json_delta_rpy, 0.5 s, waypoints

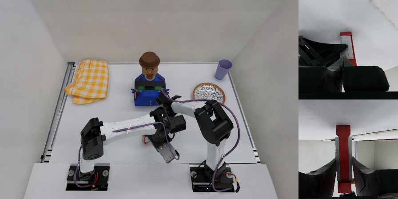R 182 7 69, -43 57 -70, -80 -60 0, 32. L 145 -13 124, -2 6 -100, -59 81 6, 0. Camera -139 -17 935, 53 2 -85, 1 -100 -2

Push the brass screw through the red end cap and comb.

{"right": {"position": {"x": 0.0, "y": -0.1, "z": 0.0}, "rotation": {"roll": -0.1, "pitch": 0.1, "yaw": -0.4}, "grip": 0.22}, "left": {"position": {"x": -10.3, "y": -6.4, "z": 1.2}, "rotation": {"roll": -0.8, "pitch": 0.9, "yaw": 0.1}}}
